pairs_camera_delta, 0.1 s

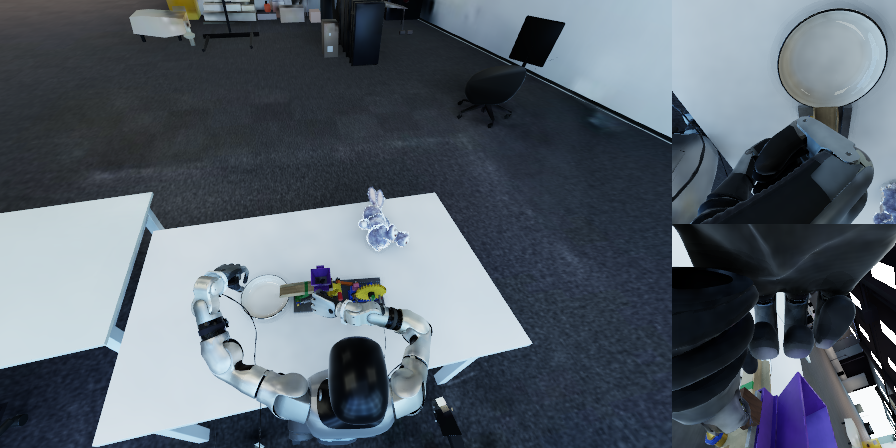R -45 247 937, -6 -10 99, 100 -7 5, 26, tips 6 -77 135, 6 -116 133, 13 -77 86, 27 -80 86, 39 -82 70. L -286 190 874, 33 69 65, 4 -70 72, 14, tips 9 79 132, 5 106 131, 10 78 86, 25 81 82, 38 84 71. Camera 1011, 2 -66 -75

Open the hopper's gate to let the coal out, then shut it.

R: rotation rx=+0.1 ry=+0.0 rz=+0.0 grip=+4 thumb thumb_x=+0 thumb_y=+0 thumb_z=+0 index index_x=+0 index_y=+0 index_z=+0 middle middle_x=+0 middle_y=+0 middle_z=+0 ring ring_x=+0 ring_y=+0 ring_z=+0 | L: position x=-15 y=+6 z=-11 rotation rx=+0.2 ry=-2.0 rz=-1.2 grip=+4 thumb thumb_x=+0 thumb_y=+0 thumb_z=+0 index index_x=+0 index_y=+0 index_z=+0 middle middle_x=+0 middle_y=+0 middle_z=+0 little little_x=+0 little_y=+0 little_z=+0
